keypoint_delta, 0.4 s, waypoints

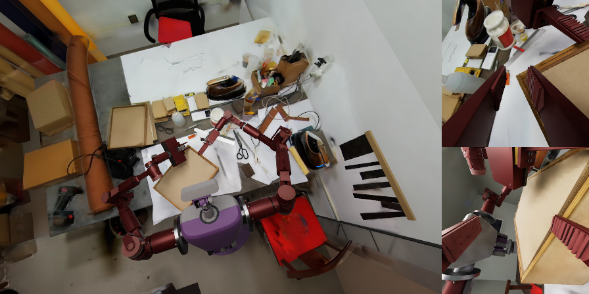R -126 1171 239, -57 7 -82, -19 96 22, 90. L -222 1206 291, 51 70 50, 45 28 -85, 26. Camera 1417, 0 97 23, 100 0 0

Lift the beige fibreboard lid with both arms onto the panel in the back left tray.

R500508500495503500500512507 L503492499501502493496502501
